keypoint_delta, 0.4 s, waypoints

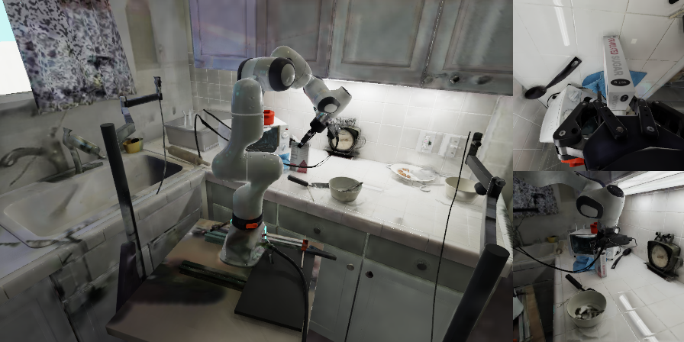R 234 524 1384, -50 82 26, -46 0 -89, 52. Camera 676, 0 44 90, 100 0 0

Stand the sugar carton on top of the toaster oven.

R492499500499501489511502517
